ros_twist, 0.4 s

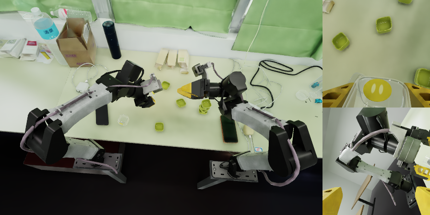R 226 -39 291, -11 99 7, 46 12 -88, 79. L 266 86 166, 32 -55 -77, -92 -37 -12, 48. Camera -161 25 852, 48 1 -88, 7 -100 2

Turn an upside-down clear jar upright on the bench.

right_twist: {linear: {x: -0.002, y: 0.001, z: -0.002}, angular: {x: 0.00, y: 0.00, z: 0.02}}
right_gripper: {position: 0.079}
left_twist: {linear: {x: 0.054, y: 0.028, z: -0.067}, angular: {x: 0.52, y: 0.47, z: 0.19}}
left_gripper: {position: 0.037}
